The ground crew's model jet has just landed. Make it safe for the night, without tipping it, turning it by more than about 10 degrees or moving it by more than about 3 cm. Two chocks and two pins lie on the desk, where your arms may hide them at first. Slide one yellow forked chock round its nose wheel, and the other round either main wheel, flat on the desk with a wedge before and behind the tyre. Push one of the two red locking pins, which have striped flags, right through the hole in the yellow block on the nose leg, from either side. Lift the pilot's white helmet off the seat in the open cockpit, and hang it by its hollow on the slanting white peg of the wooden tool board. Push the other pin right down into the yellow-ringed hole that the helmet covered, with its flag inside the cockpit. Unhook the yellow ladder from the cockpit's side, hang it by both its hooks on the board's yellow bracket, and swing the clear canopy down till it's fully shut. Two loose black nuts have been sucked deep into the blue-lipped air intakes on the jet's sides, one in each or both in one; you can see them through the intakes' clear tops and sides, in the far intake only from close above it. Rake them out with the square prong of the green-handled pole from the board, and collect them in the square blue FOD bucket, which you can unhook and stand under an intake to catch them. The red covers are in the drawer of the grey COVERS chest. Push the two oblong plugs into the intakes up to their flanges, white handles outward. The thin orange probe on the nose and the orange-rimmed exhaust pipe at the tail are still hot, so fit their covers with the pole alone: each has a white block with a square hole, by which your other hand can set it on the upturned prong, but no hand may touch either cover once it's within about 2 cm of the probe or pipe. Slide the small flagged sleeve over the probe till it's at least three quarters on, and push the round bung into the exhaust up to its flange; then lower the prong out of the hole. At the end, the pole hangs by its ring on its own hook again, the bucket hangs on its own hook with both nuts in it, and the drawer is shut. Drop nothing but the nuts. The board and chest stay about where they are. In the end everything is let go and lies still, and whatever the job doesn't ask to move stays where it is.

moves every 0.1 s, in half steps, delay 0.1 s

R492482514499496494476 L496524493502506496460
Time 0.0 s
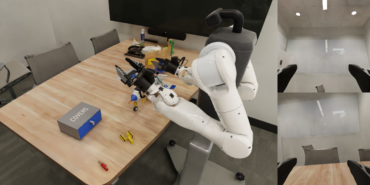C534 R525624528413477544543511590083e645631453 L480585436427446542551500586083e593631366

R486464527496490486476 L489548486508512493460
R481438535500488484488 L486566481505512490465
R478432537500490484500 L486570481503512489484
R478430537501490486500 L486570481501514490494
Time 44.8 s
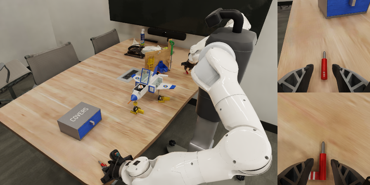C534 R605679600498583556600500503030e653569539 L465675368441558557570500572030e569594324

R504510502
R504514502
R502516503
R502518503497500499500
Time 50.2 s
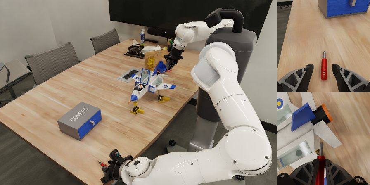C534 R548638518469595502584526548011e641576544 L465675368441558557570500572030e569594324

R469490465500496507490
R462492453500496507490
R458494439498492508490e439546507
R473494463499496505490e462530502
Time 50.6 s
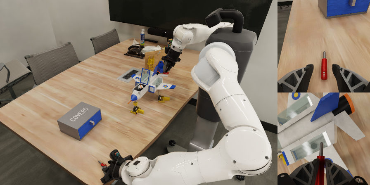C534 R542638508466594500581529551011e632582546 L465675368441558557570500572030e569594324

R473498460499496505490
R464500449500494507490
R460502438498492508490
R474500464500496507490
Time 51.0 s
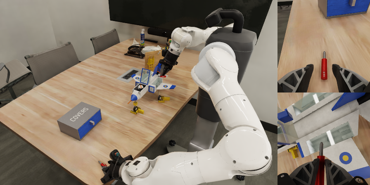C534 R537638500463593498578532554011e623588546 L465675368441558557570500572030e569594324

R475506463501498506490e461500501
R465512451501496509490e443502499
R462514441501492509490
R475508466500496504490
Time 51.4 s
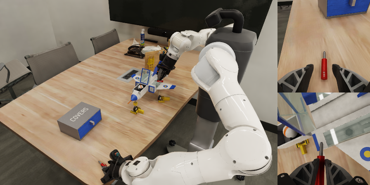C534 R532640489459591497574535558011e613591546 L465675368441558557570500572030e569594324

R478514467500496504490
R468524459503494510490e450504491
R467532445502492508490e441506487
R478518471503496505490
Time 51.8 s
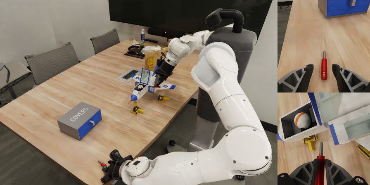C534 R526646478456589495569538562011e603595543 L465675368441558557570500572030e569594324

R476522472504496507490
R468534463506494510490
R471546452505492509490e452512478
R482530474503496505490e466496490
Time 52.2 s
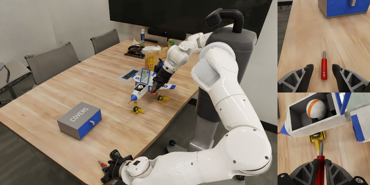C534 R521652470451587496563539567011e594598540 L465675368441558557570500572030e569594324

R478530483507496508490
R466542479510492513490
R472550473511490510490
R481536484509496506490
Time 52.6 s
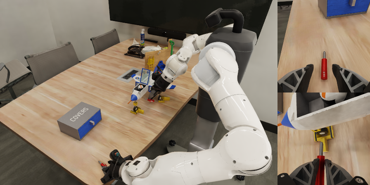C534 R517661465446584498557538573011e587600536 L465675368441558557570500572030e569594324

R479528492509496506490
R474524499512494509490
R477522500512494509490e474494488
R480518498509496506490e478492490
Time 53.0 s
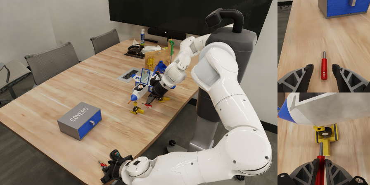C534 R513667463443582502552535578011e583603533 L465675368441558557570500572030e569594324

R479508504509496506490
R478502506506498506490
R479500508
R477498509502500503490
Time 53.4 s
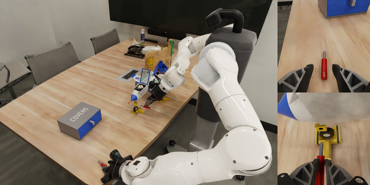C534 R511670463441580504549532581011e580602531 L465675368441558557570500572030e569594324

R477498509505498504490
R479498508503498505490
R485496507
R489494505
